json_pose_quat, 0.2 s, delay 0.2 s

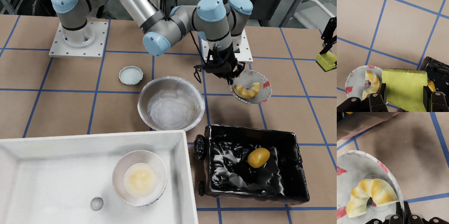R 349 303 145, 16 44 -88, -30 -83 -47, 6. L 435 507 366, 0 0 -100, 94 35 0, 47. Camera 870 18 798, -50 6 -86, 1 100 6
{"right": {"position": [0.349, 0.303, 0.145], "rotation": [0.239, -0.956, 0.167, -0.040], "gripper": 0.006}, "left": {"position": [0.435, 0.507, 0.366], "rotation": [0.000, 0.570, 0.821, -0.002], "gripper": 0.047}}

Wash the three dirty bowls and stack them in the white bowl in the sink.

{"right": {"position": [0.357, 0.306, 0.149], "rotation": [0.240, -0.956, 0.165, -0.040], "gripper": 0.000}, "left": {"gripper": 0.007}}
